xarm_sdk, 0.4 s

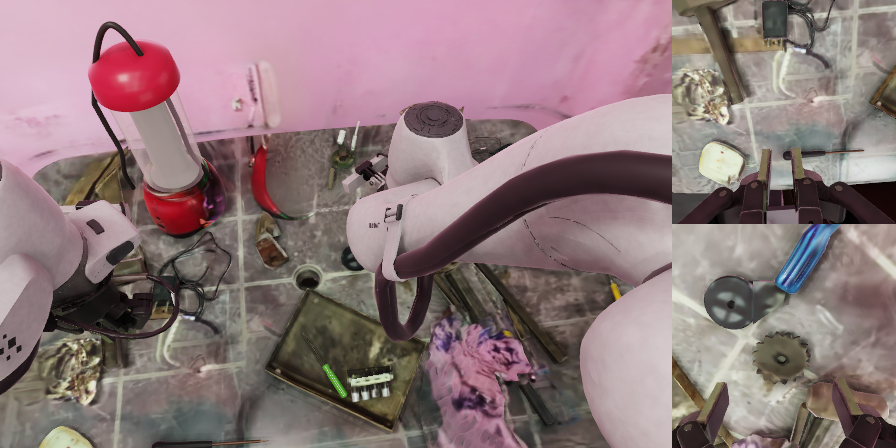R 502 -199 57, 0 0 -100, 61 -79 0, 91. L 360 215 196, 1 0 -100, -3 -100 0, 22. Camera 110 -43 850, 50 -5 -86, -11 -99 0
right.set_servo_cartesian([502.3, -199.3, 56.8, -179.9, -0.1, 37.7])
right.set_gripper_position(850)
left.set_servo_cartesian([360.4, 214.7, 196.0, -179.9, -0.3, -2.0])
left.set_gripper_position(204)

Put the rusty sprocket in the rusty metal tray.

right.set_servo_cartesian([506.9, -198.2, 34.6, -180.1, -1.2, 37.7])
right.set_gripper_position(849)
left.set_servo_cartesian([360.5, 214.7, 195.9, -179.9, -0.3, -2.0])
left.set_gripper_position(200)
